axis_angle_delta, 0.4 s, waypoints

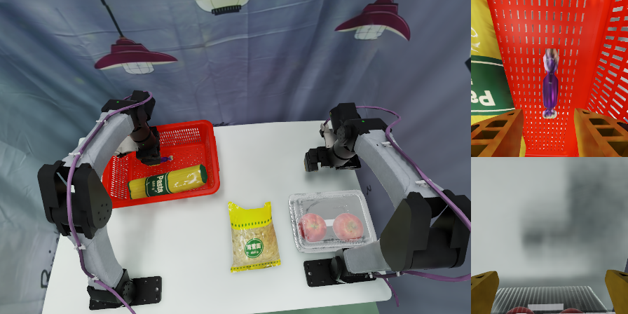R 299 -320 91, 7 -1 -100, -4 -100 1, 92. L 406 228 65, -2 1 -100, 100 10 -2, 43. Camera 32 -19 803, 42 -3 -91, -9 -100 -1

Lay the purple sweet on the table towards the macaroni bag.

right position: 0.5 0.1 3.2; rotation: 0.12 0.99 0.00 4.4; gripper: 9.2
left position: 0.1 -0.5 -3.1; rotation: -0.21 -0.59 -0.78 0.9; gripper: 4.4
